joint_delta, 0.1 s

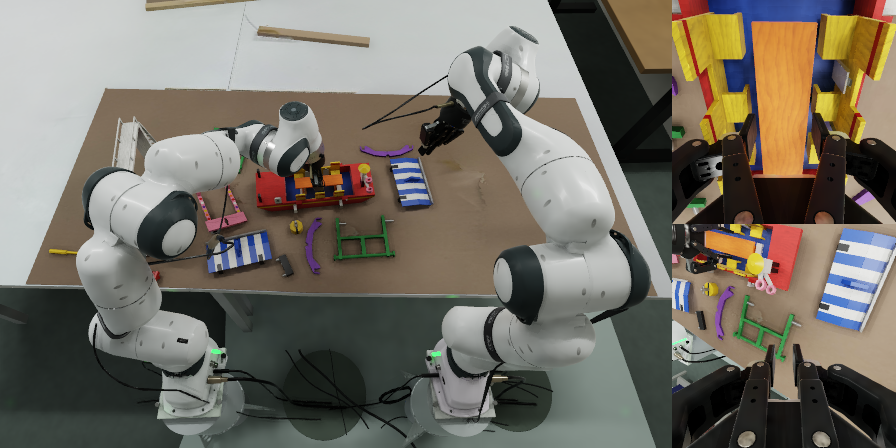R joints -15 -10 16 -112 26 95 -25, 469 -254 280, -13 38 -92, 35 -85 -40, 19. L joints -12 17 -25 -116 2 140 -133, 516 30 55, 6 -15 -99, 99 14 4, 50. Camera -189 -7 1126, 46 -1 -89, 0 -100 2

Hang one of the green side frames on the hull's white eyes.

R500500500500500500500499 L502493498500495495500499
